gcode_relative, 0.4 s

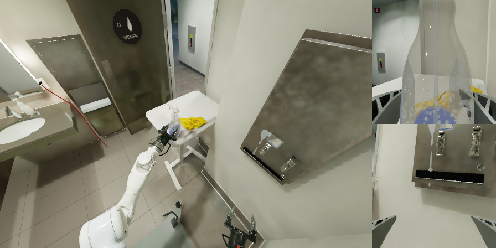R 527 -58 -27, 86 47 18, 46 -88 11, 85. L 491 561 115, 91 41 10, 41 -91 -2, 56. Camera 204 11 780, 40 57 -72, 82 -57 1

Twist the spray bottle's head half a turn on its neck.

T1 G91 G1 X4.6 Y29.0 Z28.6 A-2.2 B0.9 C6.3 S55.5
T2 G91 G1 X22.3 Y-33.3 Z38.1 A14.2 B-0.8 C-3.1 S14.8
